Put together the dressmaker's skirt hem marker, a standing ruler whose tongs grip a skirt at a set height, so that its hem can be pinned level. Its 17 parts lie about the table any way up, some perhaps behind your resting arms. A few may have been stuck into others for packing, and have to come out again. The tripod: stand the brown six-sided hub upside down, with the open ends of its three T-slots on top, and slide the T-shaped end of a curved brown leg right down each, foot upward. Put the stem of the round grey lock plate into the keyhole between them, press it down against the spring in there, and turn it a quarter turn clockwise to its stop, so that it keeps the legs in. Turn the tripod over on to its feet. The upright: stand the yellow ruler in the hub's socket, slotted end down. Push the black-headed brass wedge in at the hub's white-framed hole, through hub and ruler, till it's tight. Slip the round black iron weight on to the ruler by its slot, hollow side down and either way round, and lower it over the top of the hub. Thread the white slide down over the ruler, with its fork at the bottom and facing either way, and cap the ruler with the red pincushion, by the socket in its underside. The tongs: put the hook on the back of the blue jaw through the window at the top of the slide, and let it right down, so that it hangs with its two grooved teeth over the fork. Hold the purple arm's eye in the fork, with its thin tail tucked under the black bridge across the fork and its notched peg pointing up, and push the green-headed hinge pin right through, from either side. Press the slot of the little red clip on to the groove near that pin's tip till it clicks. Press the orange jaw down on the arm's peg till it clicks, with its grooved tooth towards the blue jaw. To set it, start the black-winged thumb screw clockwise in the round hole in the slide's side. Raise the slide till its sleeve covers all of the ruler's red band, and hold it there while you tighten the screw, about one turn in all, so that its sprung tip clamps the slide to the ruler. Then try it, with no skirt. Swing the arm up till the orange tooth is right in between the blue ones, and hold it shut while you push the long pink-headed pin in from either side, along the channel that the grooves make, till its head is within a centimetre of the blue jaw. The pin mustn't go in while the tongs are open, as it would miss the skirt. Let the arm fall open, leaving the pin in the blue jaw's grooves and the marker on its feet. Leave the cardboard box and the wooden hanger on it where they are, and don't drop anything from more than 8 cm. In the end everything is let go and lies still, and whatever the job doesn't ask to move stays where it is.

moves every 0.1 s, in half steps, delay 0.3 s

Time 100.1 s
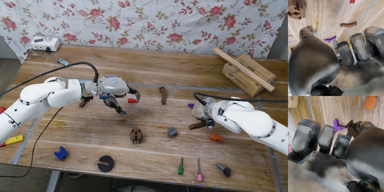C553 R556701360519598498551488415011e615614267 L488686374532595496564482575062e388635289

R368498480497444512493
R372500480497444512493
R380502480497448510493
R389504483497452510493
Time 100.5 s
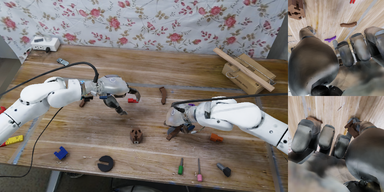C553 R530701353510600500582492443011e610618275 L488686374532595496564482575062e388635289

R397506485497458508493
R405510486497460508493
R417518489497466508493e435524550
R429526490496470506493e437524542
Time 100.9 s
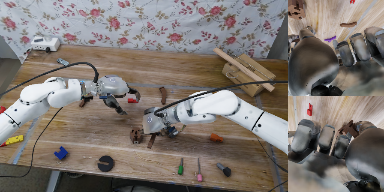C553 R510702349503600499596497472011e601621286 L488686374532595496564482575062e388635289

R458516495498484504493
R484506497
hold
hold
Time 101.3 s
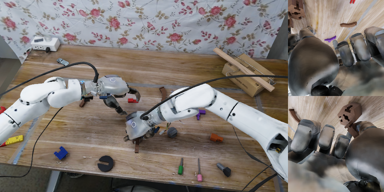C553 R495706347499600498600501495011e591625295 L488686374532595496564482575062e388635289

R498506502
R498512504500498498493
R498516500
R498508498
hold
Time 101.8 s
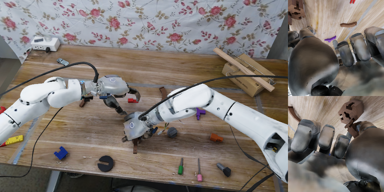C553 R494707347499600498600501496011e589626296 L488686374532595496564482575062e388635289

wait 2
R498504500
R498508500
R498510500
R498510498
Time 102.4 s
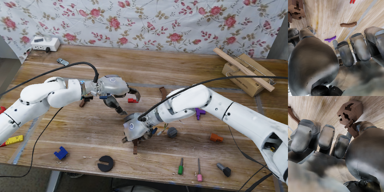C553 R494708347499600498600501496011e588626296 L488686374532595496564482575062e388635289

R500506498
hold
hold
hold
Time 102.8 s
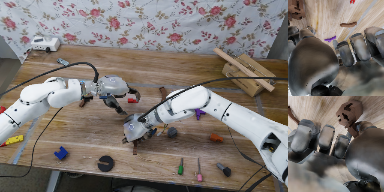C553 R494710347499600498600501497011e588626296 L488686374532595496564482575062e388635289

R500508500
R500516500
R498518498
R498516498
R498512498
R498512500
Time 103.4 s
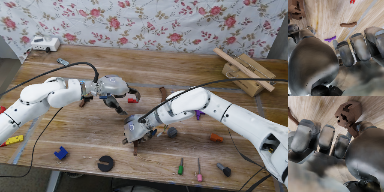C553 R494712347499600498600500496011e587627296 L488686374532595496564482575062e388635289

R498514500500500498493
R498510498
R498504498
hold
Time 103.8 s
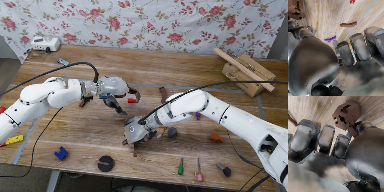C553 R494714347500600497600500496011e587628296 L488686374532595496564482575062e388635289

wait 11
R500502500500500500525
R500500500500500500525
R500500500500500500514
R498494504
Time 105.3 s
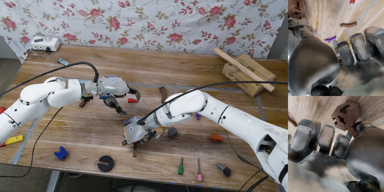C553 R493715347500600498600500496013e586628296 L488686374532595496564482575062e388635289

R502474496
R507454488
R511444487
R513442489
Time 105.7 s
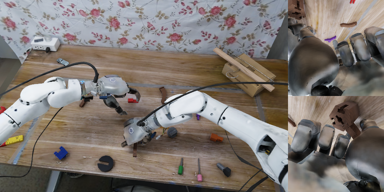C553 R494715346500600497600500496029e587628296 L488686374532595496564482575062e388635289

R508462496
R504484504
R502496504
R502496504
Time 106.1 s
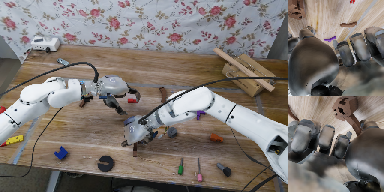C553 R495706342500600497600500496029e591626294 L488686374532595496564482575062e388635289

R502496504
R502496504
R502496502
hold
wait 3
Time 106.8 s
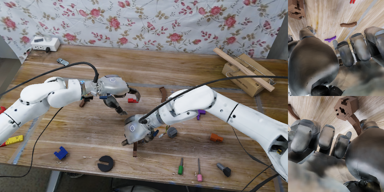C553 R495705343500600498600500496029e591625294 L488686374532595496564482575062e388636288

L475510514497478492496
L448522527497456484500
L428536527497446484494
L429540521495446484495
L433538516495448482495
L433536518497448482500
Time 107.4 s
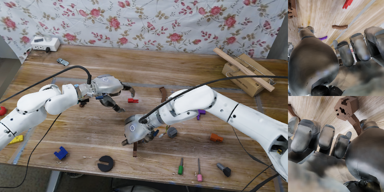C553 R495704343500600498600500496029e592625294 L482688379539592503545478586059e385638281

L435534520495448482494
L439532522495448480500
L443530524497448480495
L443530524497448480500
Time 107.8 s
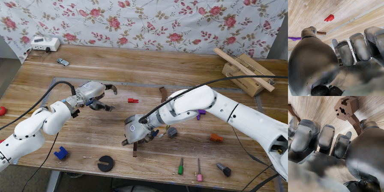C553 R495704343500600498600500496029e592625294 L467694386546587519506476597050e382643268

L446528526497448480500
L444526530497446480500
L446526529497446478500
L446526529497446478500
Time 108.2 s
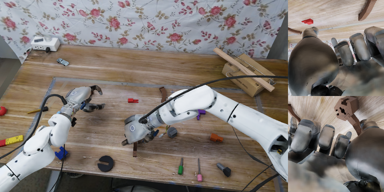C553 R495704343500600498600500496029e592625294 L452700393546580537462480590042e390653260

L446526531497448478500
L446524533499448478500
L446518535499448480500
L450520535499450480500
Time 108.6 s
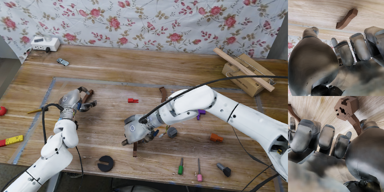C553 R495704343500600498600500496029e592625294 L441706398541576551432488572042e402661259

L475508524499472486500
L497500512500490494500
L496494506
L496496502
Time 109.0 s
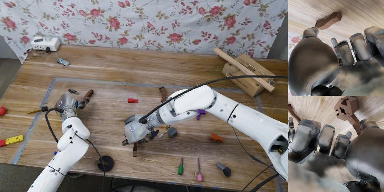C553 R495704343500600498600500496029e592625294 L430711403530572562411498546042e418667262

L496496502
L496496502
L496496502
hold
